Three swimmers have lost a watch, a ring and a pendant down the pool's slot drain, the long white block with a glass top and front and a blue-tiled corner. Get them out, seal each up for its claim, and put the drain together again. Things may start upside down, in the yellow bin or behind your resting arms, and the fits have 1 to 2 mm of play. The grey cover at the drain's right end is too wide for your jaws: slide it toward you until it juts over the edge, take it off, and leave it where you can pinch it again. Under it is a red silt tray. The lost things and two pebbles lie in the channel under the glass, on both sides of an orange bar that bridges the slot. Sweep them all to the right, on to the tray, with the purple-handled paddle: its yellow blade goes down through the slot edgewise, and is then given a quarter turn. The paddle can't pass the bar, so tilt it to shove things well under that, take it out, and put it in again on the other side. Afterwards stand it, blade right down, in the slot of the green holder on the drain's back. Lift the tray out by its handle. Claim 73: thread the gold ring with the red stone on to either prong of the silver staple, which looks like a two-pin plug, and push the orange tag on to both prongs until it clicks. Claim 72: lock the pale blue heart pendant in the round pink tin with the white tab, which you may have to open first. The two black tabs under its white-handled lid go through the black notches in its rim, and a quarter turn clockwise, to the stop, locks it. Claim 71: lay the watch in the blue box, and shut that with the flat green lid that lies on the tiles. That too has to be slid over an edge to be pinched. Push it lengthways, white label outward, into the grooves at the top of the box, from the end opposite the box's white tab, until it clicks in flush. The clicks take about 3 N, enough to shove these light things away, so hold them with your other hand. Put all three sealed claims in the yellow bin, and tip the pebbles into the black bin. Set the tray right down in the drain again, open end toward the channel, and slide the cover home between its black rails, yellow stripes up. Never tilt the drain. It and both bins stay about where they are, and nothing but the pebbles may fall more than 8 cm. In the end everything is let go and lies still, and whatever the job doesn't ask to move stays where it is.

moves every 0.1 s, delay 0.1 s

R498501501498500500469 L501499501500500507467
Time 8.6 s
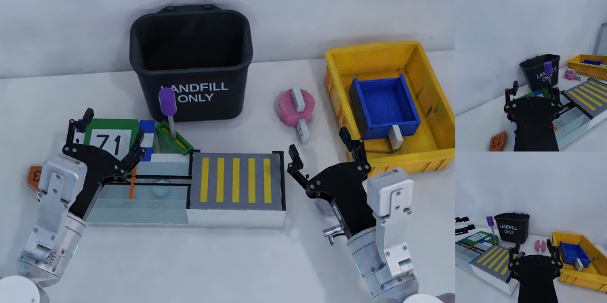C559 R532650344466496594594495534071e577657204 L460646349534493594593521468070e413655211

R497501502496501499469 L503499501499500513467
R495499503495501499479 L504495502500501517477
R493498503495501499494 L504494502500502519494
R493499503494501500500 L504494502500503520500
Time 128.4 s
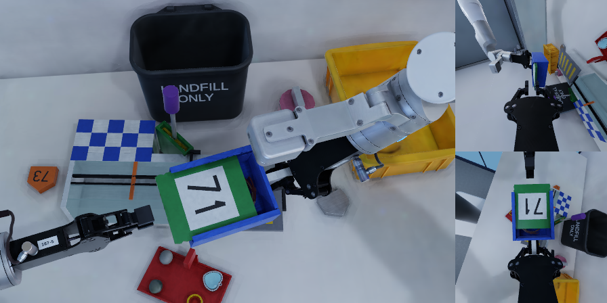C559 R514641323443582501467476591010e599575258 L480629306593507536485597520017e374595223

L512500504
L509500503
L509501505
L511500505
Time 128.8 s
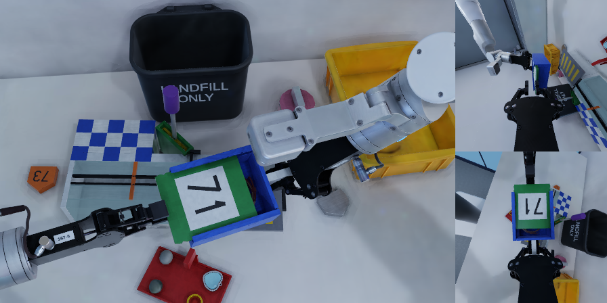C559 R514641323443582501467476591010e599575258 L484629307593507536485597520017e376595225

L509501504
L508501503
L507501503
L508500503
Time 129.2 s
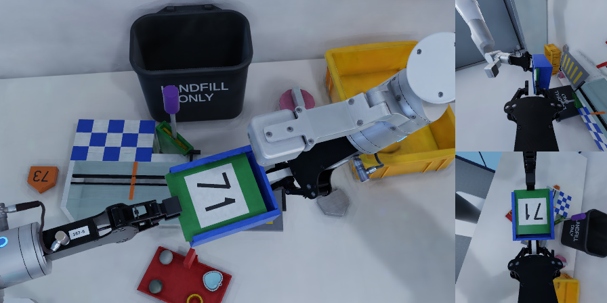C559 R514641323444583501467476591010e599575258 L487629309593507536485597520017e377596228

L508500503
L506500502
L503500501
R498499499 L502500500
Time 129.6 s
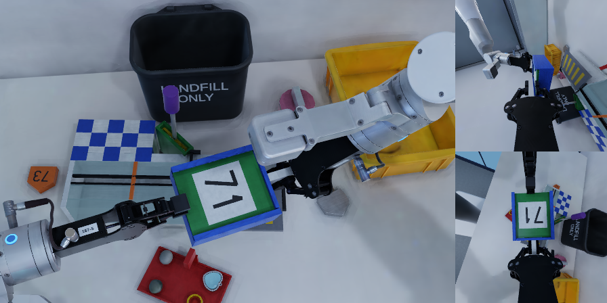C559 R515641323444583501467476591010e599575258 L488629309593507536485597520017e378596229

R498499499 L502500500
R498499499 L502500500
R498499499 L502499500
R498499499
R498499499
R498499499
R498499499
R498499499
R498499499
R498499498
R498499498
R509500504499504501490 L490499495498501499515
R519502509498509501491 L479498491497501499515
R525505514498516501491 L478499495491500497511
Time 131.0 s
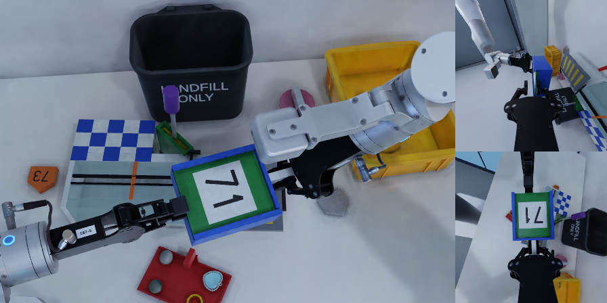C559 R518641325443582504475478594010e601576256 L484629307594507534487598515030e377596228

R524507514497519501491 L487500498486500495500
R523508512496519501490 L493502501484500496500
R524509513496520501490 L494503503484500496500
R526510513496520501491 L496503505484500496500
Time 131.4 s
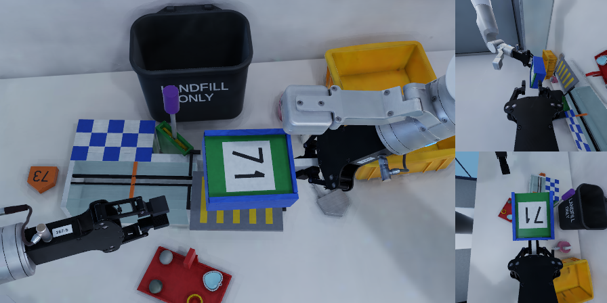C559 R525643329443581514499482598010e605577252 L482629307594508532493600495031e376595226

R527510513497520501491 L498505505484501496500
R527509513497520501491 L500505505484501496500
R527509512497519501490 L501505506483501496500
R528508512497519501490 L502505506483501496500
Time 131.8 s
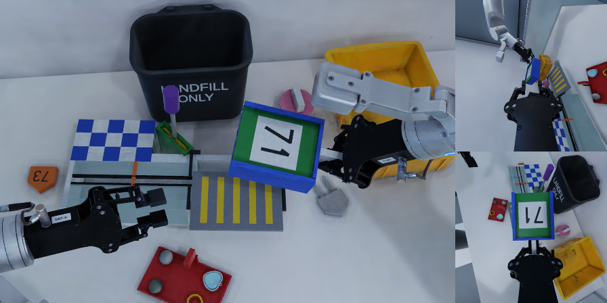C559 R536646335447581527530488595010e610579248 L482631309595510528500594467031e378595230

R529508511497520501490 L502505507484501496500
R529507511497520501491 L502506507484500497500
R529508510497519501491 L502506508484500497500
R530508512498519501490e508513490 L502505507484501497500e506502510
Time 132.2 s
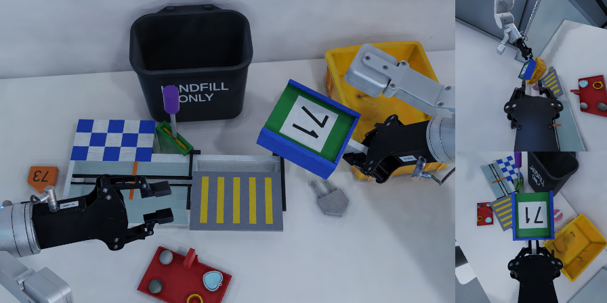C559 R547649339454581538555492583010e613582244 L483633312596512525504583445031e380594235

R531509514498520501490e507513492 L502506507483501497500e506503510
R530511516498520501491 L502505507483500496500
R532513519498520500491 L502506506484500497500
R531513524498519500490 L501506506485500498500
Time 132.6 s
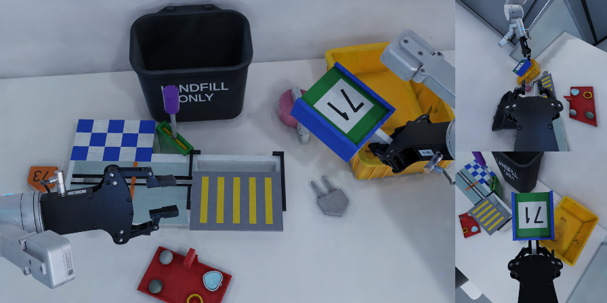C559 R556651344463581546574496567010e614585243 L484634314597513522507569428031e383595238

R529515526498517500490 L500505507485500498500
R520512520498512500490 L500504505490500499500
R519514520498511499491 L500504504491500500500
R520515525499513499491 L500503504489500499500
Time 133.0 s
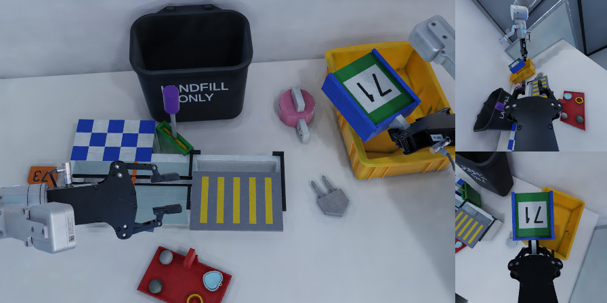C559 R564656353471582550586498552010e611588247 L485636316597514519508555417031e385594241

R522518528499514499490 L500503505489500499500
R520520528498513499490 L500504505489500499500
R519521529498512499491 L500504504489499499500
R518521528498512499490 L499504504489499499500
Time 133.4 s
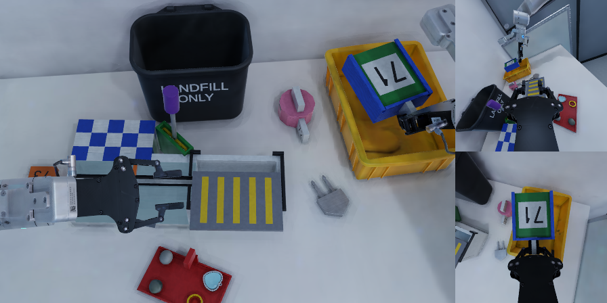C559 R572664366482583553594500533010e604593255 L485637318597515517510538408031e387594244

R517525526498513499490e476519519 L499504504487500499500
R514526523498514499490e474520518 L500505505486500499500
R509523515498510499491 L500503504490500499500
R506521507499506498491 L500503504490499499500e502506502
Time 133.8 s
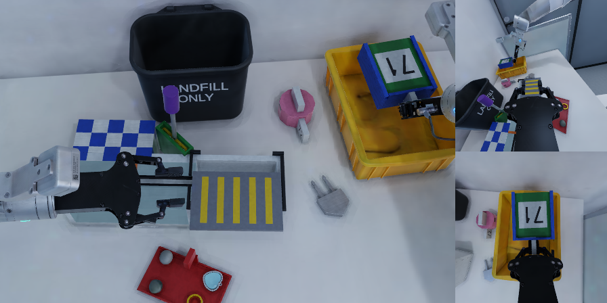C559 R576672373490584553598500518010e596598261 L486638319598517514510521403031e388595245

R506519504500504499491 L500503504489499499500e502506502
R506519501 L500503503490499499500
R506512501 L499502503494500499500
R505510500 L499501502495500499500
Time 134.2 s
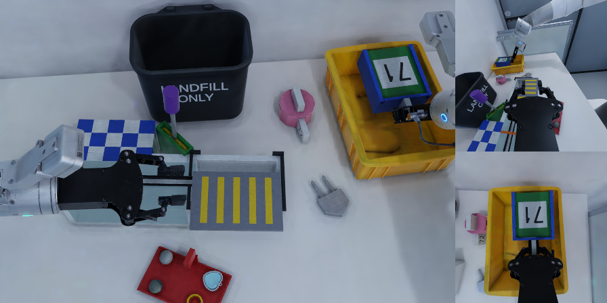C559 R576678374491584553599500516010e593600263 L486639320598517512510510401031e389596246

R505510500 L499502502495499500500
R505511499 L500502502496499500500
R505510499 L500501502496500500500
R505509499 L499501502496500500500
